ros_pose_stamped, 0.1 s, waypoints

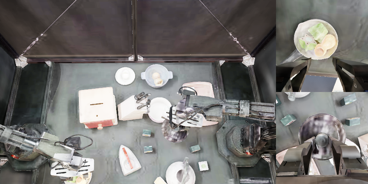R 44 -166 138, -9 6 -99, 30 95 2, 27. L -136 228 85, -21 0 -98, 10 -99 -2, 44. Camera -169 1 1036, 38 -1 -92, -2 -100 1
right_pose: {position: {x: 0.0442, y: -0.1658, z: 0.1384}, orientation: {x: -0.149, y: -0.987, z: -0.020, w: 0.051}}
right_gripper: {position: 0.0274}
left_pose: {position: {x: -0.1363, y: 0.2279, z: 0.0855}, orientation: {x: -0.993, y: -0.050, z: 0.103, w: 0.005}}
left_gripper: {position: 0.0439}

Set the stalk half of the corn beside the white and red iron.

right_pose: {position: {x: 0.0206, y: -0.1641, z: 0.1152}, orientation: {x: 0.111, y: -0.993, z: 0.014, w: 0.047}}
right_gripper: {position: 0.0000}
left_pose: {position: {x: -0.1428, y: 0.2317, z: 0.0764}, orientation: {x: -0.988, y: -0.104, z: 0.082, w: 0.083}}
left_gripper: {position: 0.0434}
